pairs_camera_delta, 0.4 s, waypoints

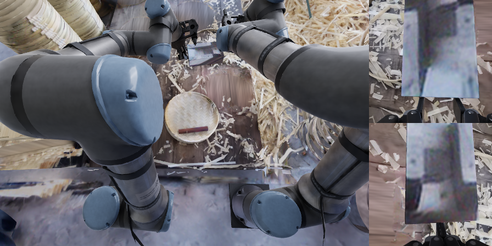R 194 -353 815, -27 16 95, -11 -99 13, 0. L 4 -333 819, 29 9 95, 12 98 -13, 40. Camera 769, -4 -34 -94

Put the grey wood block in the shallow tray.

R: position x=-30 y=+113 z=-40 rotation rx=+0.2 ry=-0.3 rz=-0.1 grip=+1 | L: position x=-30 y=+113 z=-40 rotation rx=+0.2 ry=+0.4 rz=+0.0 grip=+1
